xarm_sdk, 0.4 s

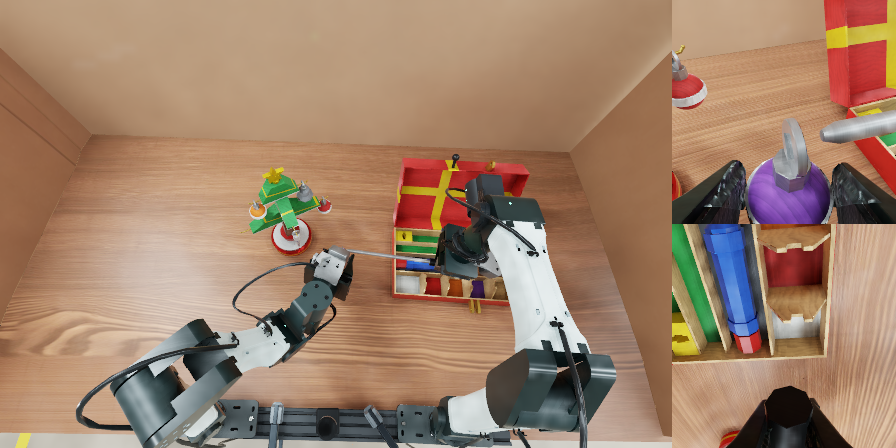R 314 -233 167, 3 22 -98, -99 13 -1, 17. L 339 -20 134, 89 -38 -26, -40 -92 0, 37. Camera 54 -19 862, 45 2 -89, 3 -100 -1
right.set_servo_cartesian([313.6, -233.4, 166.7, -179.6, 12.6, -97.1])
right.set_gripper_position(152)
left.set_servo_cartesian([339.1, -19.5, 134.4, 179.5, -74.7, -22.8])
left.set_gripper_position(336)

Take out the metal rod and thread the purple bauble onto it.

right.set_servo_cartesian([313.7, -233.4, 166.7, -179.6, 12.6, -97.1])
right.set_gripper_position(0)
left.set_servo_cartesian([340.2, -27.0, 134.4, 179.1, -74.7, -22.3])
left.set_gripper_position(325)
